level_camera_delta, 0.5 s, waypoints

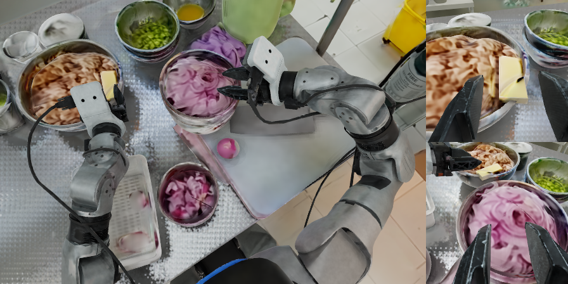R 22 420 283, -87 37 33, 34 -4 94, 27. L -226 481 299, -28 26 92, 96 0 29, 45. Camera 618, 0 93 37, 100 0 0

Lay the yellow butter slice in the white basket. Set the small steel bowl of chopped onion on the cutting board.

R497529438495473492501 L505510500498501500501
